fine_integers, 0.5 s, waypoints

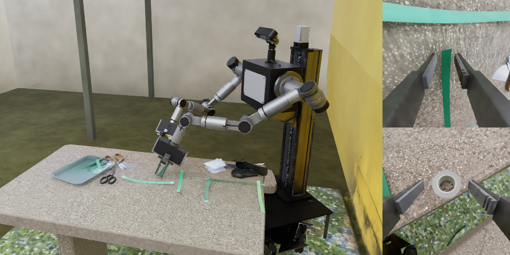R 558 -212 24, 55 28 -79, 45 -89 0, 64. L 633 64 27, 38 -19 -91, 73 -54 42, 25. Camera 1026 1618 851, -32 -88 -34, -94 34 0
55808,-21243,2402,-27623,-6487,-9434,6441,63260,6373,2670,24582,12685,3620,2517

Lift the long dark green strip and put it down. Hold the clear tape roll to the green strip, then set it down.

56162,-21101,2001,-27628,-6501,-9479,6465,63363,5974,2367,24566,12683,3606,2367
